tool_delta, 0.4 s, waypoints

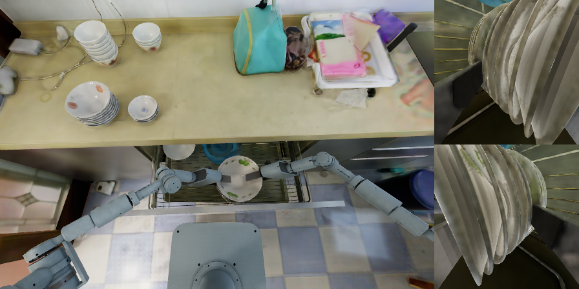R 171 859 173, -69 72 -8, 72 69 7, 71. L 24 860 159, 68 73 6, 73 -68 6, 70. Base. Head 0 68. Camera 642, 0 93 37, 100 0 0

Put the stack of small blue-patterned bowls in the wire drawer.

R501501486499500501516 L502499485500500500518 B500500501 E500499
